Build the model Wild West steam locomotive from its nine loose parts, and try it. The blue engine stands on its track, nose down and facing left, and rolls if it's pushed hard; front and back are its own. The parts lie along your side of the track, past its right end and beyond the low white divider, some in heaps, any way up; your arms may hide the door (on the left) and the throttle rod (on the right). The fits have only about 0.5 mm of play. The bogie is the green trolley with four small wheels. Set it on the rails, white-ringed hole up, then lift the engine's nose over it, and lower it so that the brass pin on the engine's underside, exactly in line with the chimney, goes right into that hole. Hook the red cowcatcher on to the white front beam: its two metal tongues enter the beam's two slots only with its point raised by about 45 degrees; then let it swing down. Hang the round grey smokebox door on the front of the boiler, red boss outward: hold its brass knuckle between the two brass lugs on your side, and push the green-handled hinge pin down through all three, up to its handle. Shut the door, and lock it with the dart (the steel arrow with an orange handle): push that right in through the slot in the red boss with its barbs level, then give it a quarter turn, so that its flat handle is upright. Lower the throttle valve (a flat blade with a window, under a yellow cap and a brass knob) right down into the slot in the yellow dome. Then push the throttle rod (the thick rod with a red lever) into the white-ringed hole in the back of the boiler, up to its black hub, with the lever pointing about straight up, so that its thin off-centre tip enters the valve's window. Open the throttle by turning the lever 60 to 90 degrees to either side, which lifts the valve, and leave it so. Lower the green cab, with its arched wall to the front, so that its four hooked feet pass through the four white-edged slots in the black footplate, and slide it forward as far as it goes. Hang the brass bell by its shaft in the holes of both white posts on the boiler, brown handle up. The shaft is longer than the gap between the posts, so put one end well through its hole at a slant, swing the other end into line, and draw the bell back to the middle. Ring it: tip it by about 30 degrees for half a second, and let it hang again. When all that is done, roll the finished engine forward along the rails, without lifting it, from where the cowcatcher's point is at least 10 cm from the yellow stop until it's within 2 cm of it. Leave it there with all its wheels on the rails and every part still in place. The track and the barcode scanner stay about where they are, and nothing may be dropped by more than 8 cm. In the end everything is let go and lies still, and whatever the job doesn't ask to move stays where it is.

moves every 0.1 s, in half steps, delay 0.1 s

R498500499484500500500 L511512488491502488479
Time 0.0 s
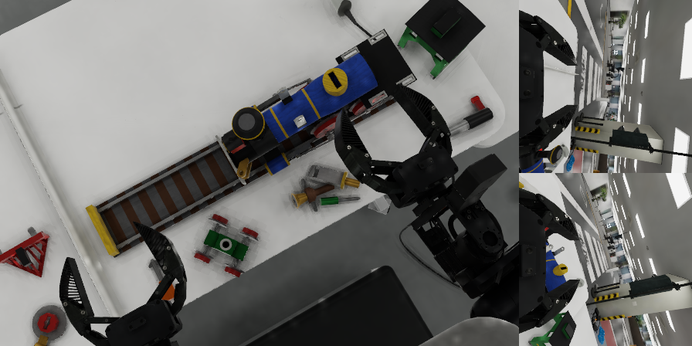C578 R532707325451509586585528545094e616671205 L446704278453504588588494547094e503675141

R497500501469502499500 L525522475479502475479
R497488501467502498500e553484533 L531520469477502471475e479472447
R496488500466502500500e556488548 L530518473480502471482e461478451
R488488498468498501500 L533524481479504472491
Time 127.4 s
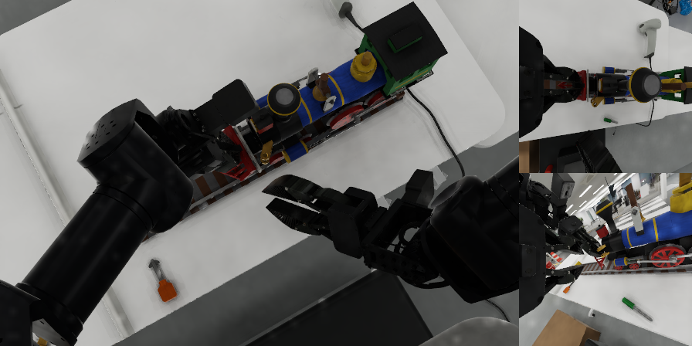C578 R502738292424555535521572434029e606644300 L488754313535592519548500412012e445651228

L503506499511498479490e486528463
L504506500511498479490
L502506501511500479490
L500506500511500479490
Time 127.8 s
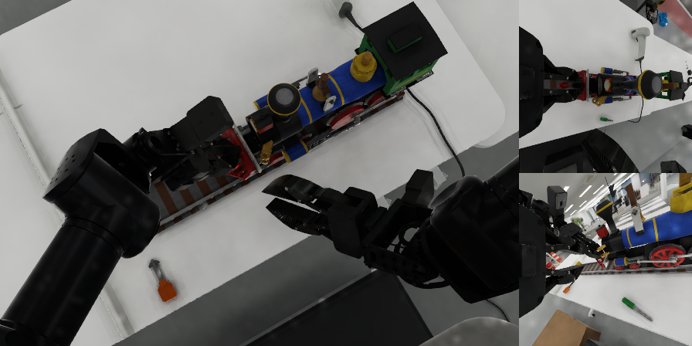C578 R502738292424555535521572434029e606644300 L488755313548583527548501412012e442656222

L500504500511498481490
L500504500511498481490
L500506500510500478490
L500506500510500478490
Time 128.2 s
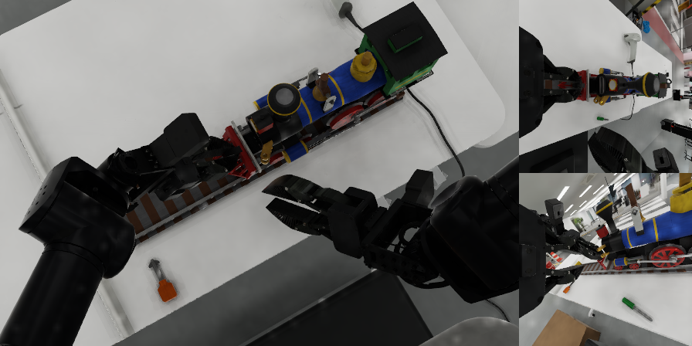C578 R502738292424555535521572434029e606644300 L488756312560573533548501412012e445661219

L502506501511498479490
L500506500511498479490
L500504500507498488490
hold
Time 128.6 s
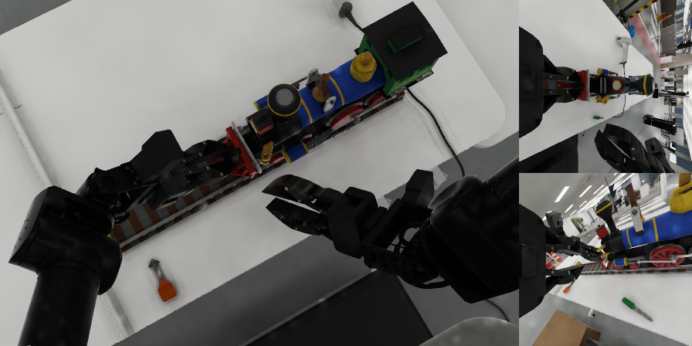C578 R502738292424555535521572434029e606644300 L488758312568562538548501413012e451665220

hold
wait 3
L501500503500500500514
L501500503500500500510
L500500500500500500508
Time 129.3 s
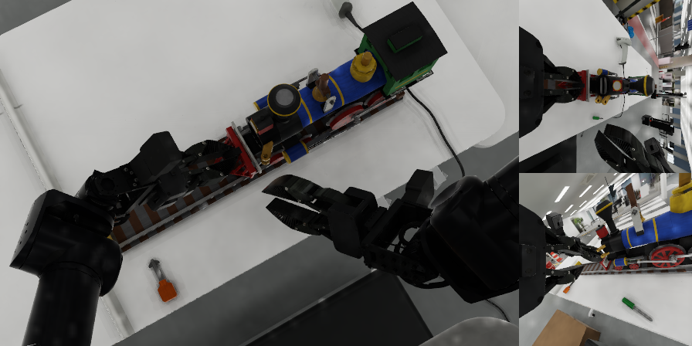C578 R502738292424555535521572434029e606644300 L488757312568562539549501413018e452665220

hold
hold
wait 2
R511510501488504489500 L484488491
R523520503477508479500 L470474484
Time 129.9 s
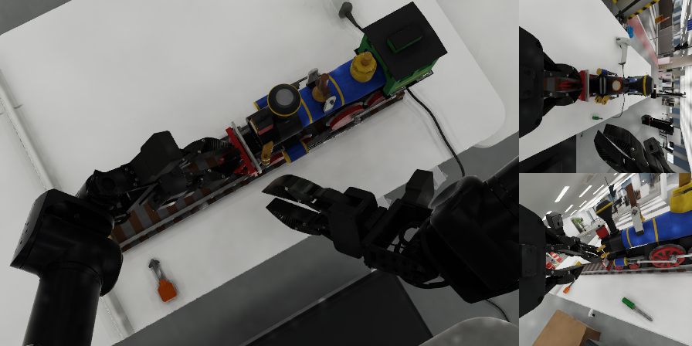C578 R504740291427559533524568431029e606643300 L488757311569562538549500413021e448664218

R520514513478510477500 L456474472503502511505
R522516514478510477500 L457478465505506521505
R520514513479510480500 L460486453505508528514
R522516514480510478500 L461492451507508533512
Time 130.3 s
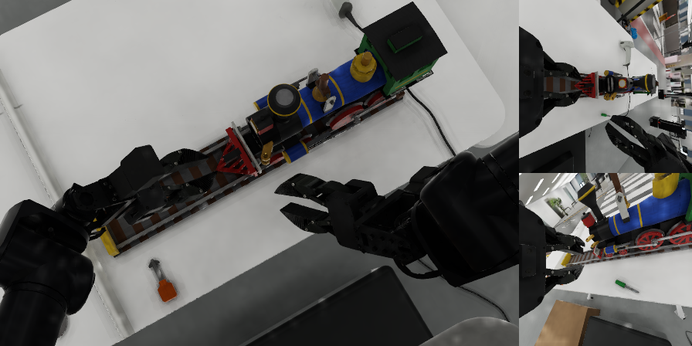C578 R509744292441577525529550418029e606640302 L476754304559570539547509412027e435660208

R511508513489506487500 L481494467505506521509
R508506514491508488500 L482492470506506519514
R522520505482510479500 L464498458507508529511
R508510511490506485500 L473498467503504520508
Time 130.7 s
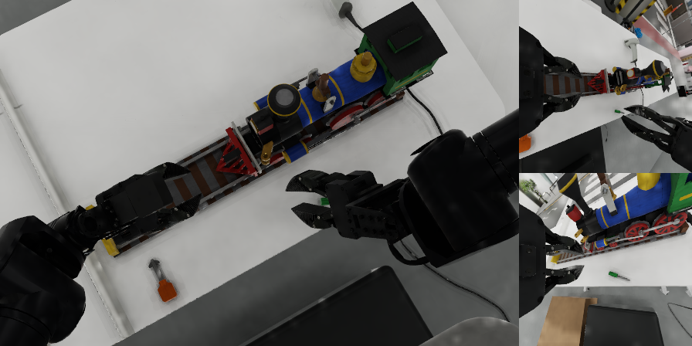C578 R514748292454587518530535411029e604639303 L468754296546580540540521411042e426654199

R508508514492508486500 L478494470503504520500
R521518507484510480500 L463496459507508529500
R510510510490508485500 L471498466505506521500e483490464
R508510514492508486500 L476498464501504519500e489492466
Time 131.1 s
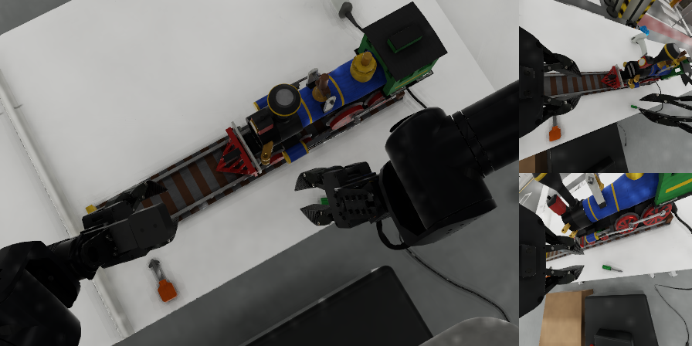C578 R517751294465593513528524407029e599638305 L461754289533585541533530411045e421649192

R517518507486510479500 L465496456502506526500
R514512512491508484500 L468498462502506522500
R509510512492508486500 L472498464501506519500
R521516507488510480500 L458498456502506526500
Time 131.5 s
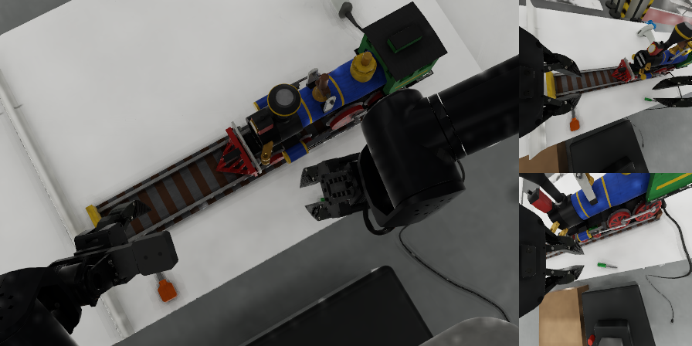C578 R521754294478597506524512404029e593639306 L454754281520589541524536410045e419647186

R513512509491508484500 L461498458501504523500
R512512511491510484500 L467498460500506521500
R519516508489510478500 L459498455498508524500
R513514509492508482500 L459500455497506521500
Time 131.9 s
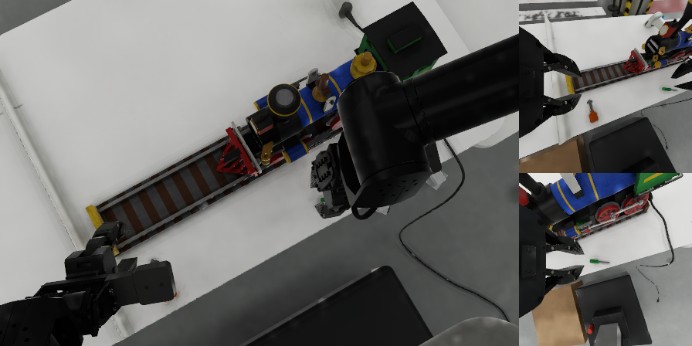C578 R525757295493600499519500402029e586640306 L444754272505592540514539409045e417643180

R515514510492510482500e464512494 L463500455497506523500
R522518510489512478500 L456502451495506527500
R516516504489510483500 L468502458496506520500
R507508504496506491500 L465504456494508524500e503502479
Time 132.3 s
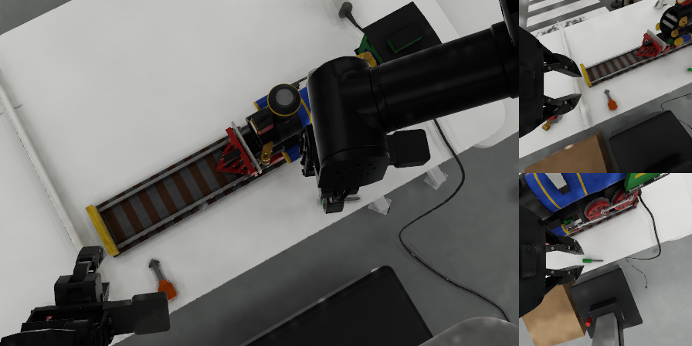C578 R528760296506599491511491401029e579641306 L435754263490592538503538408045e416642176

R505502503 L457504449492508532500e503508481
L466512445489506533500
L475516450487508532500
L484518459486510531500
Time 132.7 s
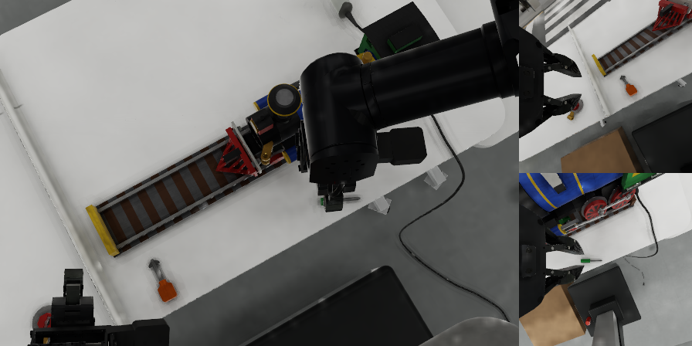C578 R528760296507599491510491401029e577642305 L425755254469589533489531406045e417644176

L483518464485508533500
L484518471486508534500
L488520471485508533500
L488520473484506530500
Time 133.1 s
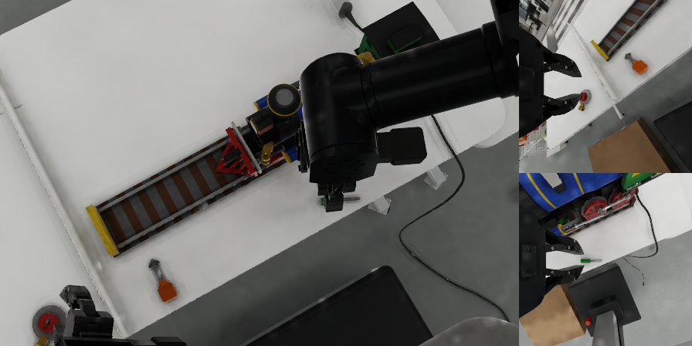C578 R528760296507599491510491401029e577642305 L422758248449582526478517404045e420649183

L490516481488506526500
L490512485491506520500
L495508488494504511500
L497506489494502511500
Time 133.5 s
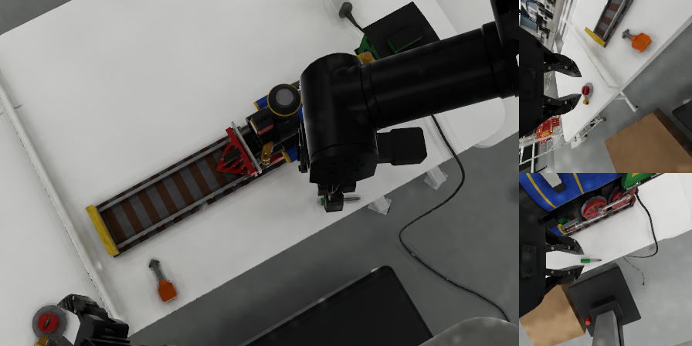C578 R528760296507599491510491401029e577642305 L420760245439576523473507404045e424654190

L494506490492502514500
L497510489492504514500
L493510487494504515500e517520507
L495508488496504511500e514518503
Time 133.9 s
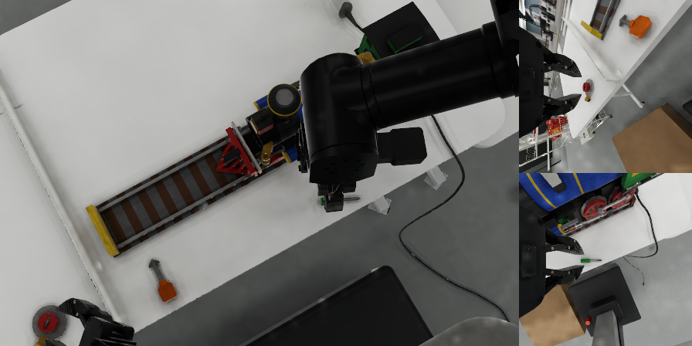C578 R528760296507599491510491401029e577642305 L418760243431570521470500404045e426656193

L498506492497502505500
hold
hold
hold
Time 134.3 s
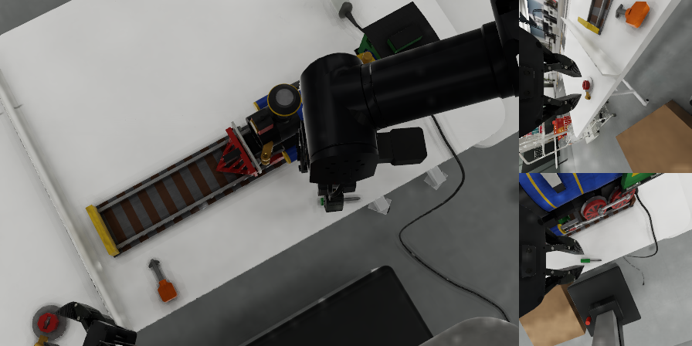C578 R528760296507599491510491401029e577642305 L418761242430568521470498405045e427658193

L490514506497498496500
L478524511496498495500
L474518515497498496500
L480512507
L485510506
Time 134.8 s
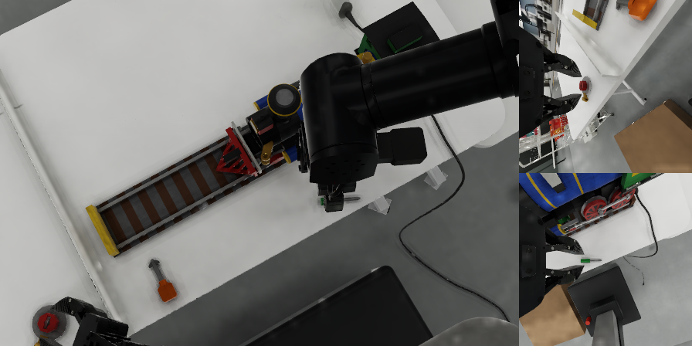C578 R528760296507599491510491401029e577642305 L414765244432571518471497404045e427658193

L487514502
L487512502
L494508503
L495508504
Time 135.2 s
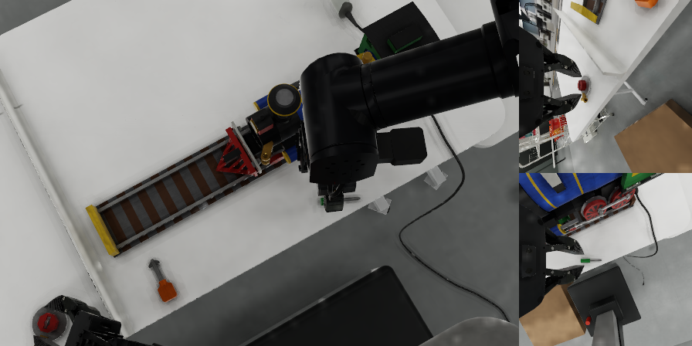C578 R528760296507599491510491401029e577642305 L411767244432571518471496404045e428658193

L494510503
L492510502
L494508503
L498504504501500498460
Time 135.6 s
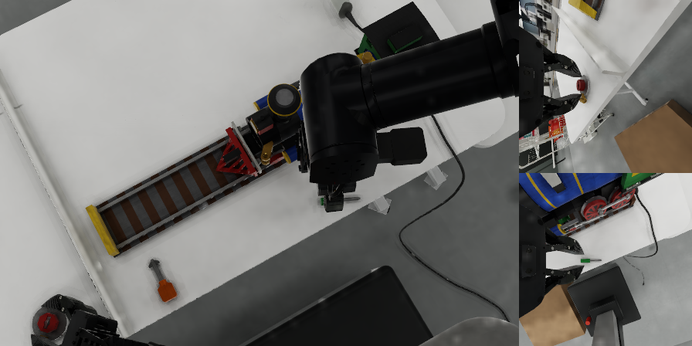C578 R528760296507599491510491401029e577642305 L410769245432571518471496404045e428659193

L501502503501500498460
L503502499498500499463
L503502499498500499471
L501502498498500499471
